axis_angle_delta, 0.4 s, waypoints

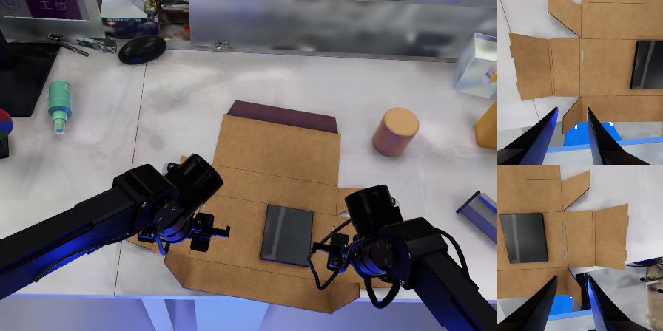R 279 -227 95, 27 -5 -96, -14 -99 1, 44. L 303 77 94, 23 -6 -97, -10 -99 3, 43. Camera -4 -1 857, 51 -3 -86, 6 -100 7

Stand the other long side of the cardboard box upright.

right position: 4.5 -0.1 -0.7; rotation: 0.91 0.22 0.36 5.8; gripper: 5.6
left position: 5.4 -0.3 -0.5; rotation: -0.89 -0.45 -0.08 3.2; gripper: 5.7
